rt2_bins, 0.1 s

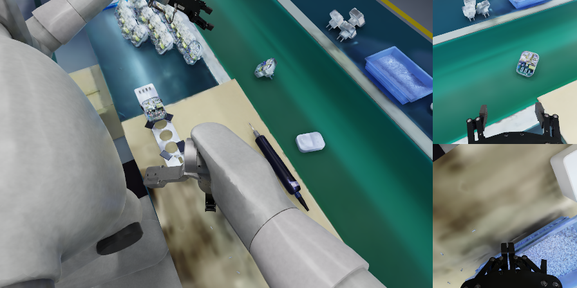R 234 -62 70, -3 0 -100, 47 88 -1, 2. L 466 435 194, 77 -29 -57, -37 -93 -3, 71. Camera 170 -223 701, 21 42 -88, 90 -44 0

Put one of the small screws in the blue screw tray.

0 138 123 127 128 128 135 255 128 128 128 128 128 128 0
